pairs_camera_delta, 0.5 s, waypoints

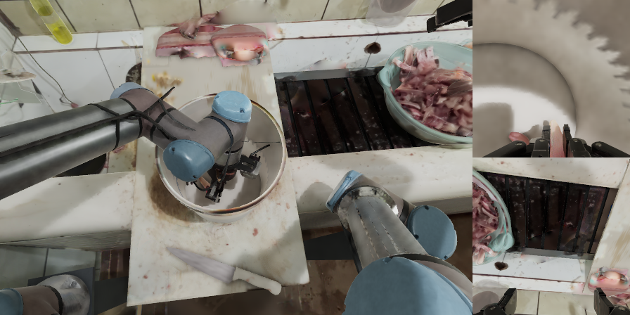R 416 -263 492, -13 -11 98, -98 17 -11, 87. L -55 106 701, -16 67 73, -31 67 -68, 17. Camera 758, 5 -38 -92

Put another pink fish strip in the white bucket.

L: position x=-9 y=+12 z=+14 rotation rx=-0.3 ry=-3.0 rz=+1.7 grip=+20
